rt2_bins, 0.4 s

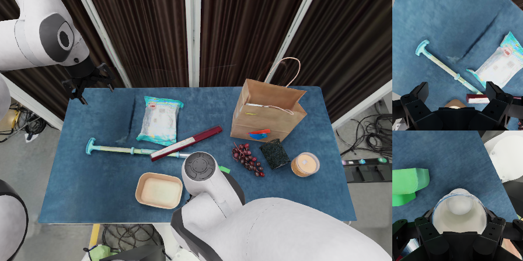R 298 -25 77, -1 -1 -100, -88 48 0, 67. L 573 315 258, -19 -7 -98, 60 -80 -5, 85. Camera 175 -19 872, 41 1 -91, 2 -100 -1

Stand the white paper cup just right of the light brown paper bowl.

0 128 128 128 128 128 128 54 128 128 128 128 128 128 0
